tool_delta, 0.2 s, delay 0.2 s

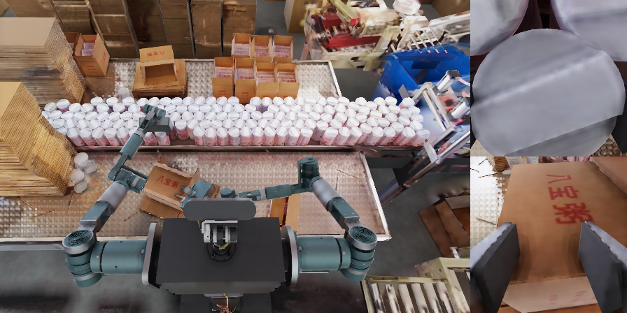R -228 1149 538, -80 41 44, 48 0 88, 40. L -382 1191 912, -1 97 26, 100 0 2, 61. Camera 1314, 2 84 54, 100 -2 0

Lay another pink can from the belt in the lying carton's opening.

R497501500499498501499 L486509428500500500458
